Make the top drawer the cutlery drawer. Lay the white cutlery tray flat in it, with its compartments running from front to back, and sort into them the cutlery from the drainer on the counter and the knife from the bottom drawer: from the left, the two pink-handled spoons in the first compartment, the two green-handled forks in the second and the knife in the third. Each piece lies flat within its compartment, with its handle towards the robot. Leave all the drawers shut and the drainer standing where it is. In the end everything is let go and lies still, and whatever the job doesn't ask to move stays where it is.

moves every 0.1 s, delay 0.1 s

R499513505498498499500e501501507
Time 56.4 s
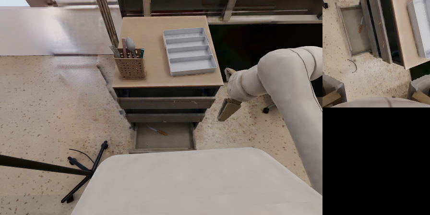C563 R556626325479591536479531407175e568588215

R497549518494494495500e504505526
R493598532488487490500e506511553
R485643533482478486500e506518577
R486598518487484491500e503514554
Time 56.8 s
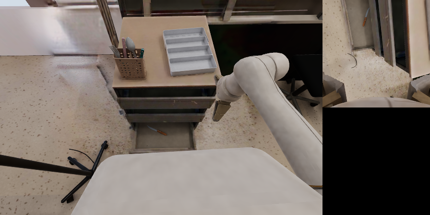C563 R555660335488597521499521402175e569591229

R481612506485480491500e500520561
R480652496482468486500e495531581
R478620489483476491500e495526566
R478612474483473493500e489531564
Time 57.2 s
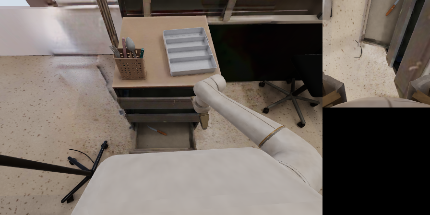C563 R547707335499600497532498405175e568601256

R481635457482462491500e483542575
R481602460484473494500e486534558
R485582455485474497500e484534549
R490587446484467498500e480539552
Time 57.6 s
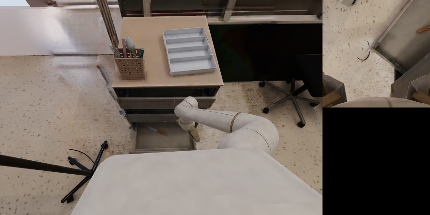C563 R543746322513598482566478429175e562614279

R489585436482468499500e477542553
R494548459489481500500e484527531
R498519481495492500500e493512513
R498504495
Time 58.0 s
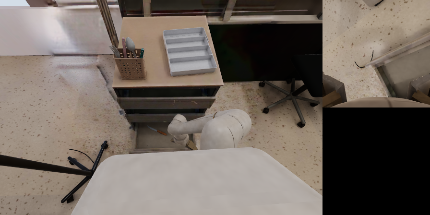C563 R541769305521593471584467457175e557624291

R499501500
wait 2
R500501502e499501501
R501506507502498500500e499503503
R502512515505495501500e498506506
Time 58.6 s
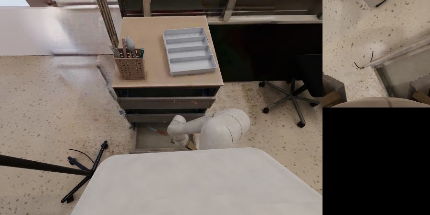C563 R541770306521594472585468458175e556625293

R502518522506492502500e498510508
R503522527507490502500e497514511
R502527532508488502500e496517514
R501529535509485503500e495520515
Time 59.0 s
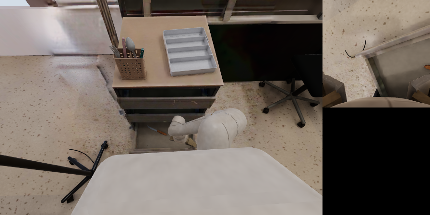C563 R541777316521596484591474466175e555629295

R499532537509483503500e495522516
R497533538509481503500e495524517
R494535537509479504500e494526517
R492535535509478504500e494527516
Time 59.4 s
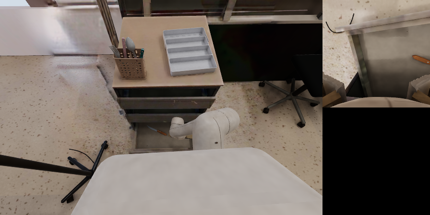C563 R539792334517598506598484493175e553639302

R490535531508477503500e494528516
R487534527506476503500e493529516
R486534521505475504500e493529514
R485533517505475504500e494529513
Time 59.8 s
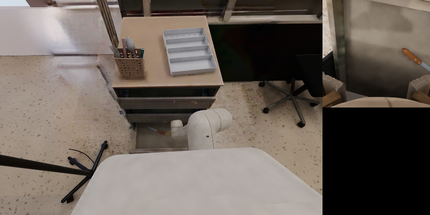C563 R533805347506598521596489527175e551650308

R485533510504475502500e494529512
R485532505503476502500e494528511
R486530500502477502500e494526509
R489527497501479501500e495524508
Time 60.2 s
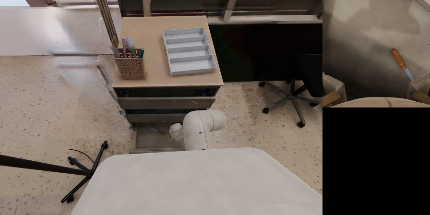C563 R526817350493596526580490559175e548660312

R490524494500481501500e495521507
R492521493500484501500e496518505
R494517493500487500500e497515504
R496513494499491500500e498511503
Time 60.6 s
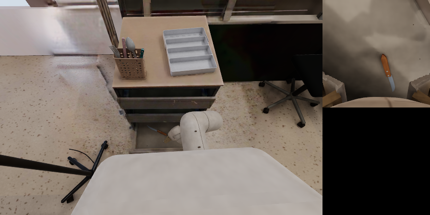C563 R522825348485596524563490577175e547667315

R498508497499495500500e498507502
R501503500e499503501
hold
hold
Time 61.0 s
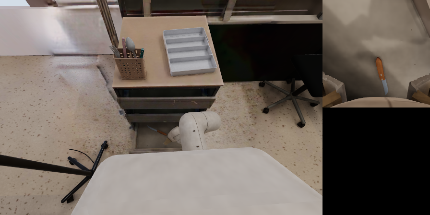C563 R522827347484596522560491579175e546670315

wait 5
R490504505501497501460
R479508510502495502460
R471511513502494502460
R467512513502493502460
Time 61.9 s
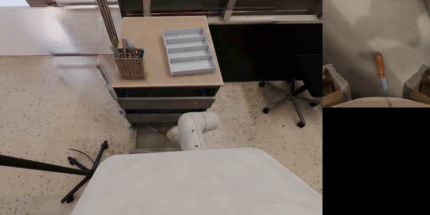C563 R515829351481595524556490583131e543673316

R472511511501494501460
R473512511501494501460
R472513513502493502460
R478511510501495502463
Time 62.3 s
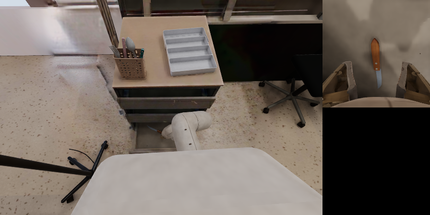C563 R505833355478594524549489587078e537678319

R485513507500497501479
R487514507501498500492
R490511504
R493510502
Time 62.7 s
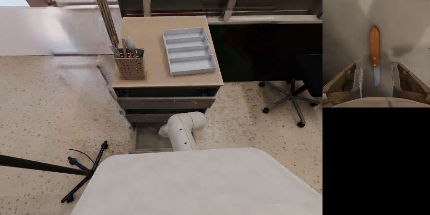C563 R498838359475594524545489589049e532684320

R494511503
R496511502500499500500
R497508501
R498507501
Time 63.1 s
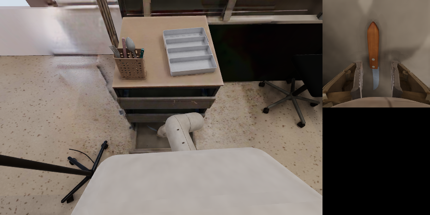C563 R497842360475594524544488589049e530688320

R498507501
R499507501
R499506501
R499506501
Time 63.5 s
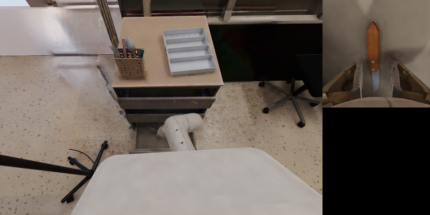C563 R496844361475594524544488589049e529690321

R499505501
R499504500499500500460
R500504498499500500460
R502501497499501500465
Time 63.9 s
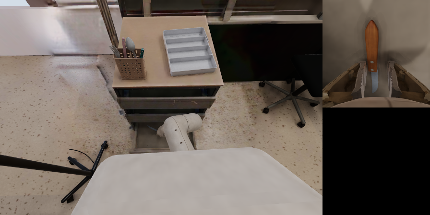C563 R495845361475594524543489589016e528691321

R501499498500501500484
R500500498500501500484
R500500499500500500484
hold
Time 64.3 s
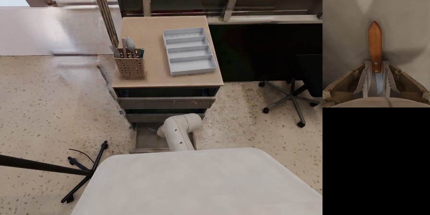C563 R495845361475594524544489589016e529690321

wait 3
R503489495
R505479491
R507466488500502501490
R508460484500504501490
R509455478499508501490
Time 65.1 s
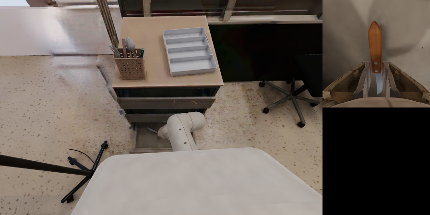C563 R498834355475594524546489588016e535679319

R509452473498512502490
R509453469498515503490
R509455468498518503490
R509457466498519503490
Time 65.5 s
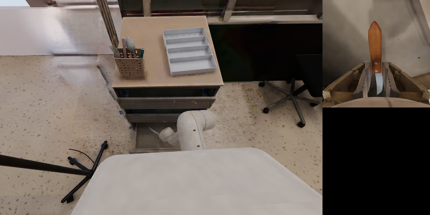C563 R502816342478594526564494577016e546664313

R508457467498518503490
R510456471499518504490
R509455475500518504490
R511454479501519503490
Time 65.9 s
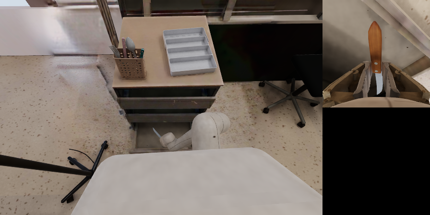C563 R506800329481594529582498557016e557651304

R510454482501518503490
R510453487502518503490
R510453490503518503490
R510452493504518503490
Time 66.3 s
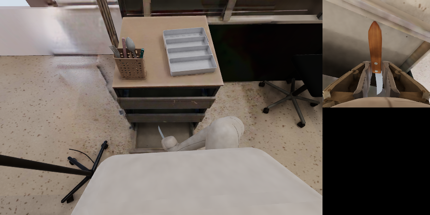C563 R510782322486593535594501533016e566638293

R511452495504518502490
R511452499504518502490
R510451501505518502490
R511451503505518502490
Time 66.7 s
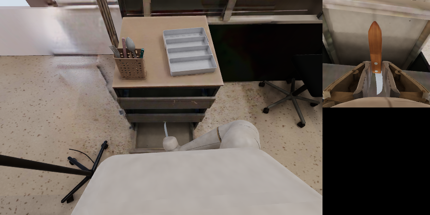C563 R515763321494590542600503507016e570626280

R510451503505518503490
R511451505506518503490
R512451506506518503490
R512451508505518503490
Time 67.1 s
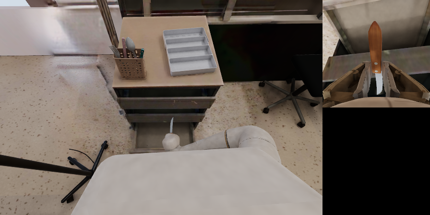C563 R519745321503587548598507481016e572614266

R511450510506518504490
R511450511506518504490
R512451511506518504490
R511451512506518505490
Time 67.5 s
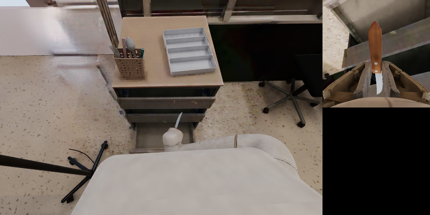C563 R524726325511584553589515457016e572605252

R512451512506517505490
R512451514506517506490
R512452515506518506490
R513453516506518506490
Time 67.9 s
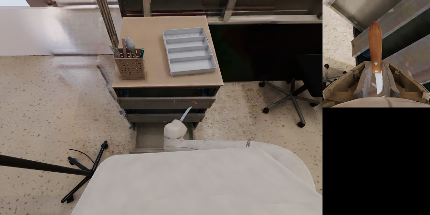C563 R528707330518582555574525438016e571599241

R513453516506517506490
R512457514505516505490
R510461513505514505490
R505478508503508503490
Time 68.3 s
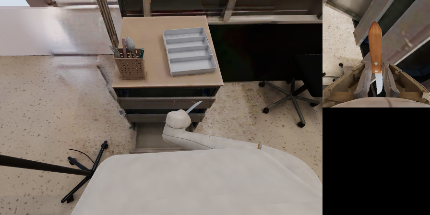C563 R533691335524579556557535426016e570596235

R502492503501503501490
hold
hold
hold
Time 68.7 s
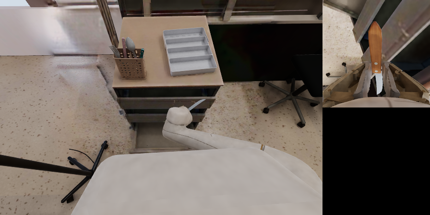C563 R534689336525579556555536424016e570596235

R499487512501503503490
R500474524502505506490
R500463533502507508490
R500460536502509509490
R499459539503509509490
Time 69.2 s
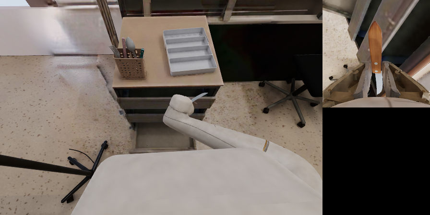C563 R534675347523580555543543420016e570597238

R499459539503508509490
R498459538502508509490
R498459538502508509490
R497461540502508509490
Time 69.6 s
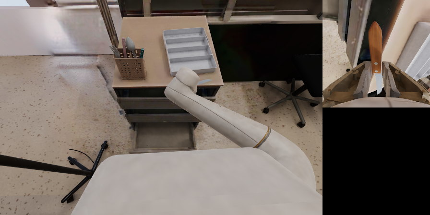C563 R534658362520581555527550418016e568599248

R497462541502508509490
R496467546502507509490
R495471549502506508490
R495484545501505506490
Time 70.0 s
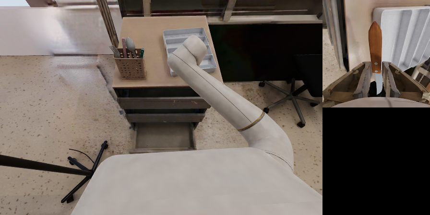C563 R535643380517581556511555417016e564603262

R493494540500503504490e477509537
R495498538499502503490e476508535
R495497524
R494505524499501501490
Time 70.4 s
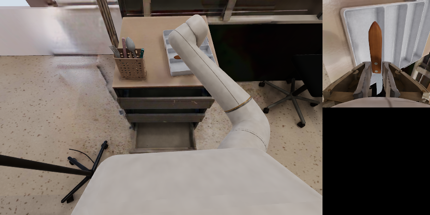C563 R533641394515582555505555416016e556608276

R496510530
R494515536498500501490
R495511522
R495513522e481508520
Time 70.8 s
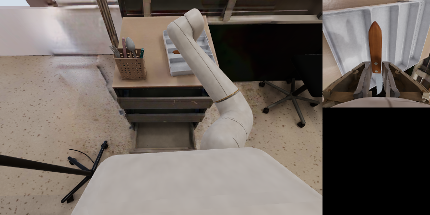C563 R532645405515584553504553415016e549613286

R497515528498500500490e476512525
R497514528
R494517525498500499490
R496520523
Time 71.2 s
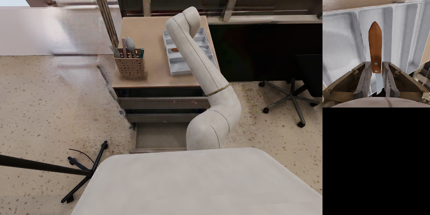C563 R532649413515584552504552414016e543618294

R496522520498500500490
R497520515
R498512509e490506508
R498510507499499500490
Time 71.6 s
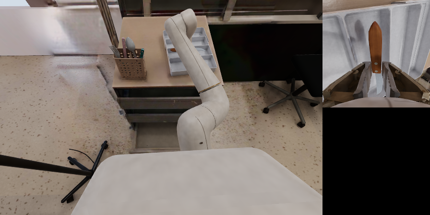C563 R531656420515586550503550413016e537626301

R501509506
R499512506499500499490
R499508505
R499507504
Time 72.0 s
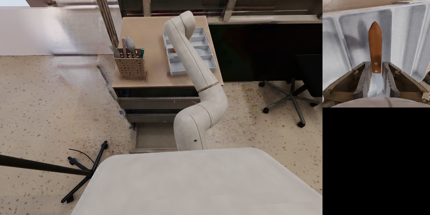C563 R531660423515586549504549413016e535628303

R499507503499500500490
R499506503e493500503
R499506503e493499502
R502505503
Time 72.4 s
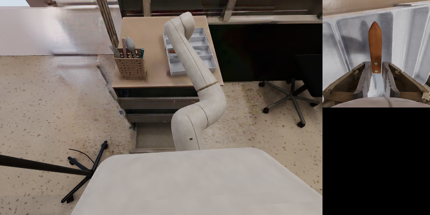C563 R530662424515586548504548412016e534630305

R499506503
R499504502499500500514
R500501501499500500509
R499501501500500500506e498497499
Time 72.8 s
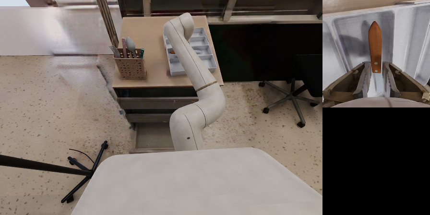C563 R531663424515587547504547412025e533630306

Re499495497
hold
hold
hold
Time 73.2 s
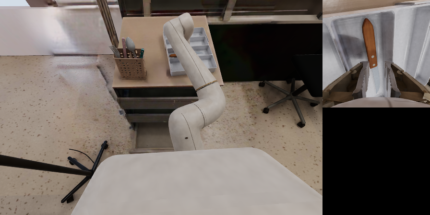C563 R530663425515587548504548412025e532630306

hold
hold
hold
hold
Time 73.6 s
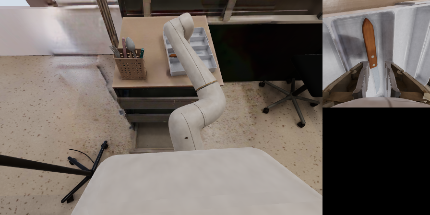C563 R530663425515587548504548412025e533629305

hold
R499500491498498501500
R498500483497497501500
R499499473495497502500
R499500466493496502500
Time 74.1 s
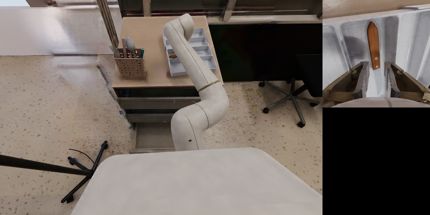C563 R529664420513588545506545411024e535625302

R498500462492495503500
R498500462492495503500
R500499472495497502500e508479481
R500500472495497502500e507479480
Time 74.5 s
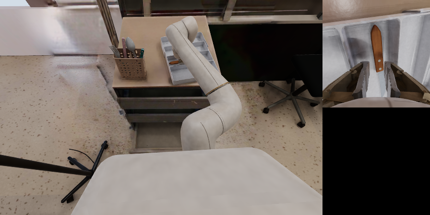C563 R528664406507593537511536407024e541616293

R499500467493496501500
R498500473494496501500
R499494477497497502500
R498490477499497502500
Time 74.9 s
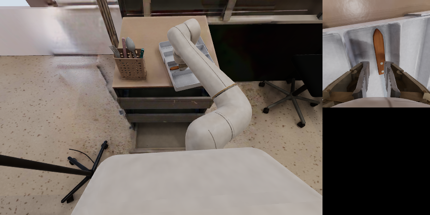C563 R526664395503595530515529405024e544609286

R499489479499498501500
R500478488504499501500e503482480
R499467494508500501500e502480477
R499474497506500500500
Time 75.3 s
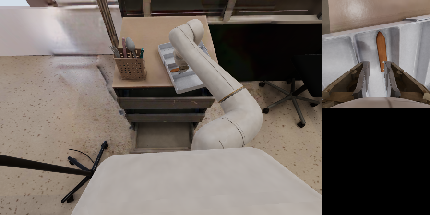C563 R526656389501594534516534407024e547604280

R498491499
hold
hold
hold
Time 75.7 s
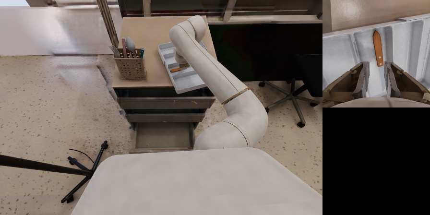C563 R525653389501593536516535408024e547601276

R494500487502501501521
R488500473503502501521
R490496472503502501513
R490495473504502502500
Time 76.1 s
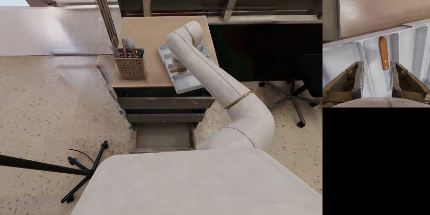C563 R522654383501592538514538408043e550598270

R487496469504502502500
R486495465504502502500
R491496477503501501500
R492496476503501501500
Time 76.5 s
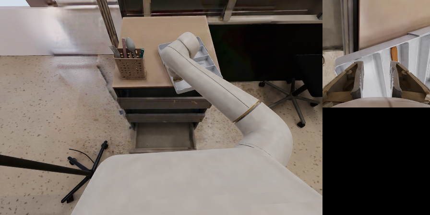C563 R517653370499590543511543410044e554593257

R488498471503502502500
R486496466504502502500
R491496477503501501500
R491498477503501501500
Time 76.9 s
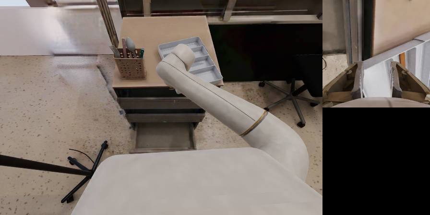C563 R512653360498588547507547412044e557590248

R487502472504502501500
R485502466505502501500
R491500478504501501500
R491510484504501501500
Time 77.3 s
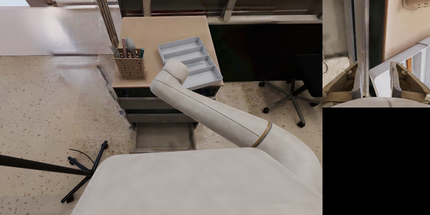C563 R506654349498586552504552414044e559588240

R488522484505502501500
R486527480506501501500
R493515488504500500500
R497519497503500500500
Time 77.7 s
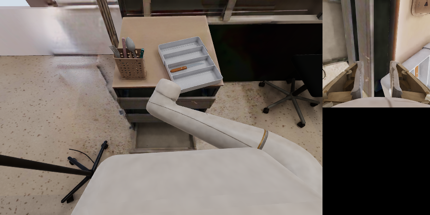C563 R502662344497582557502557418044e560587236

R496529503504501500500
R495538502503500500500
R496525501
R497525504502500499500
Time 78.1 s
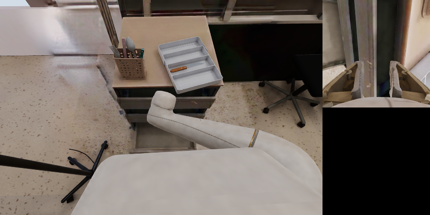C563 R500674345497579561501561421044e559588239

R496529510503500500500
R495537510502499500500
R497525507
R498523511
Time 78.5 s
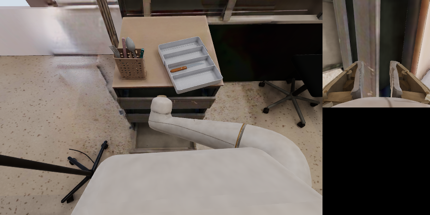C563 R499685349497576564501565424044e556589246

R497524520
R498530524500500500500
R498519514
R499519514
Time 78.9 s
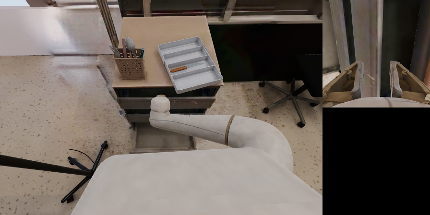C563 R498694356497576565501565424044e553592255

R499519520
R499520517
R499517514
R500514513
